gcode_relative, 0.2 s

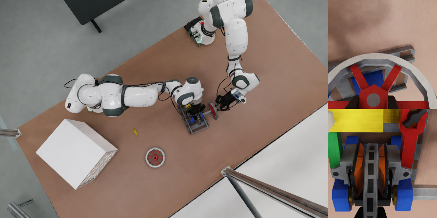R 511 39 157, 48 -8 -87, 18 98 0, 13. L 544 186 121, 6 -74 -67, 95 -17 27, 31. Camera 547 -258 1466, -16 9 -98, 56 83 -1

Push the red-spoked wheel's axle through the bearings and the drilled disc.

T1 G91 G1 X0.0 Y0.0 Z0.0 A0.0 B0.0 C0.0 S0.1
T2 G91 G1 X-1.0 Y-4.6 Z0.2 A0.0 B0.0 C0.0 S0.4
